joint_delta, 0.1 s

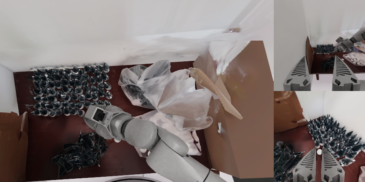R joints 7 -17 -77 -67 46 -37 19, 608 145 20, 28 59 -75, 90 -43 0, 22. L joints 129 -5 -9 -164 -4 18 -5, 333 274 214, 92 4 -38, 3 -100 -3, 119. Camera 513 3 842, 21 -4 -98, -3 -100 3

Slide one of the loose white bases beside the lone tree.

R500498499498500499501510 L500500500500500500500499
